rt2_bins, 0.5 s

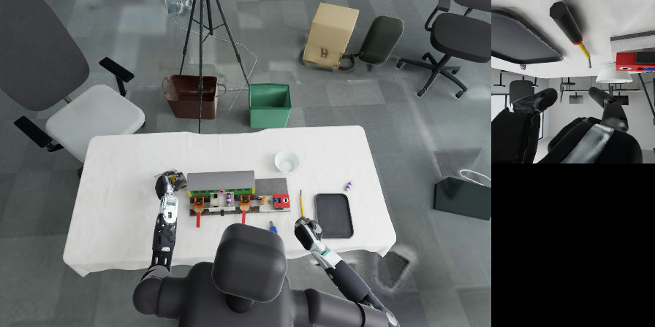R 314 -251 100, 86 -20 -47, 22 97 0, 38, tips 17 12 127, 21 79 147, 6 39 86, -11 34 83, -29 33 81. L 479 304 104, 75 -17 -64, 25 97 3, 17, tips -35 14 128, -32 65 144, -11 34 85, 6 36 82, 22 39 80. Camera -10 -12 1197, 46 2 -89, 7 -100 2

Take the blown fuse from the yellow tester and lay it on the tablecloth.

0 128 128 128 128 128 128 143 128 128 128 128 128 128 128 128 128 128 128 128 128 128 128 79 125 129 126 118 144 255 128 128 128 128 128 128 128 128 128 128 128 128 128 128 128
